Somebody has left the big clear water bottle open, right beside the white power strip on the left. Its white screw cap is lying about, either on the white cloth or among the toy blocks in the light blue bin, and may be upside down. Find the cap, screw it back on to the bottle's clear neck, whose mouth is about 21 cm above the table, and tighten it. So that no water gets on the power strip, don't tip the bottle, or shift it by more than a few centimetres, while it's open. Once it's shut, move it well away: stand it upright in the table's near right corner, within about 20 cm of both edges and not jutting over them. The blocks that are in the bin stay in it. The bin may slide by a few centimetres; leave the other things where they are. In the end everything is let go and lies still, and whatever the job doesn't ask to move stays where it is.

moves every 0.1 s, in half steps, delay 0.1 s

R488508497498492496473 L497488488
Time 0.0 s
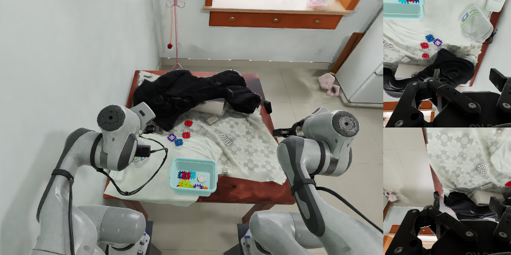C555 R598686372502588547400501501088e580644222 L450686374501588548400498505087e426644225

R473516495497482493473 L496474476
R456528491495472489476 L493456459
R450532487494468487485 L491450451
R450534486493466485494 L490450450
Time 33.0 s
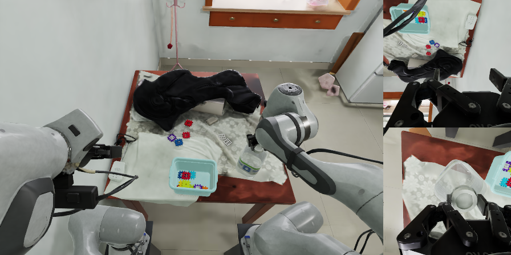C555 R573702364499600499401499484050e607627250 L440627319501587550400500502087e423661214

R558528493
R558528493
R558530493
R558530493
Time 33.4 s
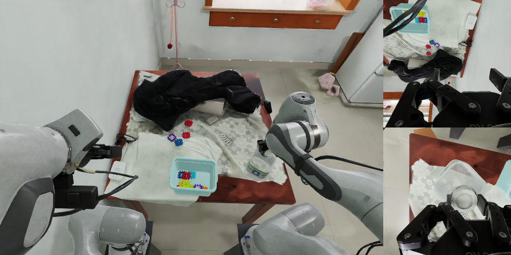C555 R586711362499600499401499484050e608630245 L440627319501587550400500502087e423661214

R558528493
R558528493
R558528493
R557532494
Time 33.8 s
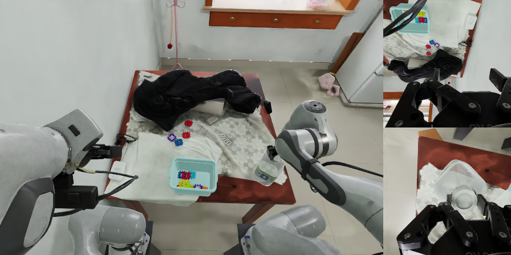C555 R597717360499600499401499484050e607632242 L440627319501587550400500502087e423661214

R550530495
R532520499
R519520502
R511522504
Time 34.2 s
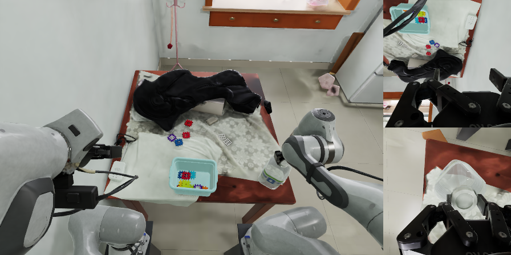C555 R605723358499600499401499483050e606632241 L440627319501587550400500502087e423661214

R512526503
R508512503
R506506504
R502508504
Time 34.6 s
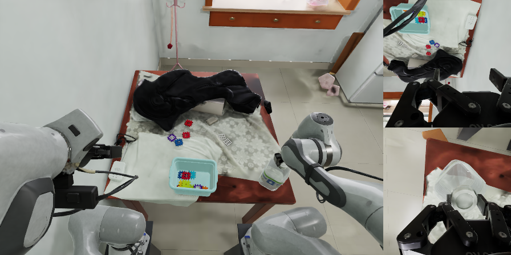C555 R606728358499600499401499483050e605631242 L440627319501587550400500502087e423661214

R502512505
R504510505
R504504505e510502502
R503504503e512502501
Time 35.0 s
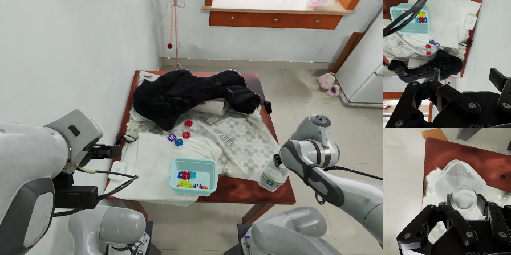C555 R606731358499600499401499483050e605630243 L440627319501587550400500502087e423661214

R500506504
R500506504
R502504504
R501504502
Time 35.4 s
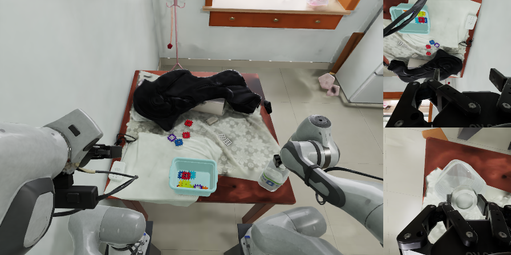C555 R607732358499600500401499483050e606631243 L440627319501587550400500502087e423661214

R499504503
R499504503
R499504503
R499504503
R499504503
R499504503501500497538
R499502503501500497538
R499488503501500497538
R501468502500502500531
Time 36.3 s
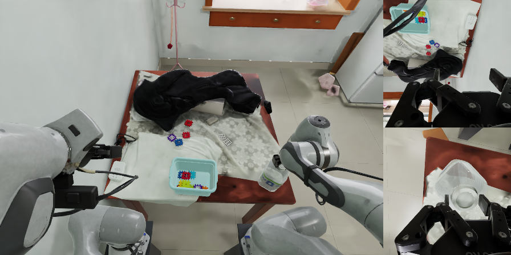C555 R606732358500600500401500483060e606631243 L440627319501587550400500502087e423661214

R502444499500502500523
R499432498500500500515
R497440499500498500506
R497452499
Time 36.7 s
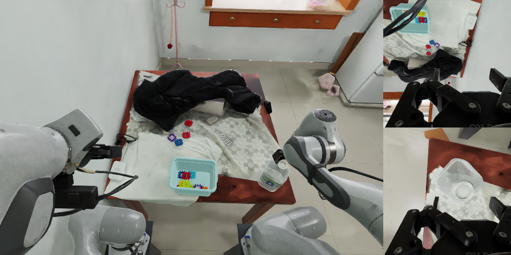C555 R607720359500600501401500484088e607633240 L440627319501587550400500502087e423661214

R500476500
R499490498
hold
hold
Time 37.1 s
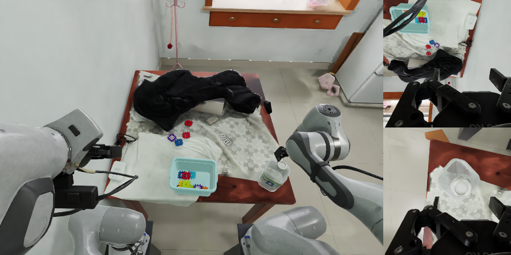C555 R607717359500600500401500484088e607633239 L440627319501587550400500502087e423661214

hold
hold
hold
hold
hold
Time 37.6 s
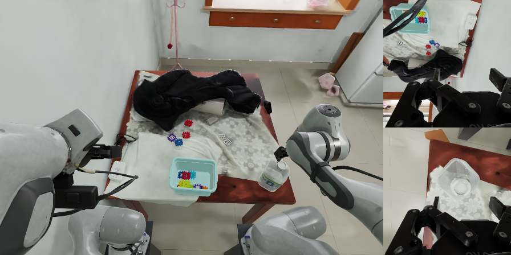C555 R607717359500600500401500483088e607634239 L440627319501587550400500502087e423661214

hold
hold
hold
hold
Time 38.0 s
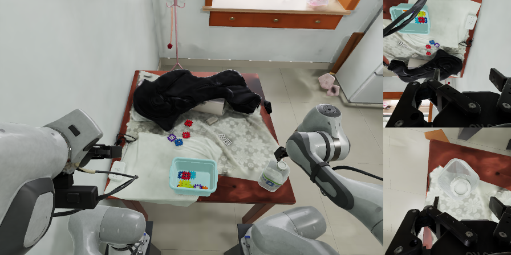C555 R607717359500600500401500483088e607634239 L440627319501587550400500502087e423661214

hold
hold
hold
hold
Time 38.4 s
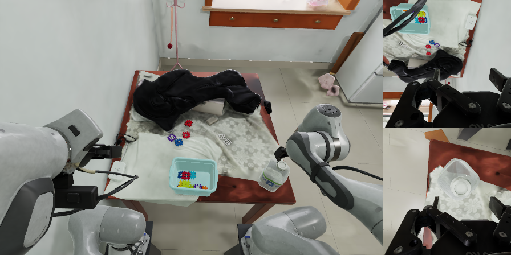C555 R607717359500600500401500483088e607634239 L440627319501587550400500502087e423661214

hold
hold
hold
hold
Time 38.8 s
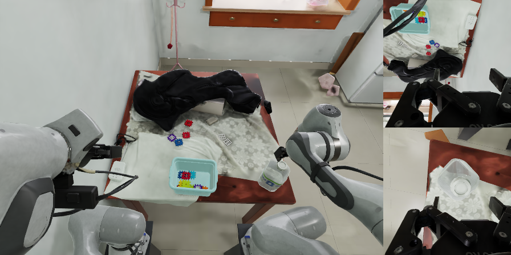C555 R607717359500600500401500483088e607634239 L440627319501587550400500502087e423661214

done
